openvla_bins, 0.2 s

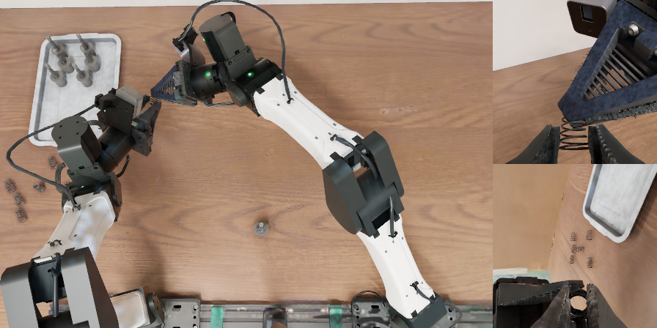R -170 -139 800, -91 16 37, 39 4 92, 14. L -187 -116 798, 45 -72 52, 88 44 -16, 17. Camera 888, -2 -32 -95

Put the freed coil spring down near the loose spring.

128 128 128 128 128 128 5 128 129 128 128 128 128 26
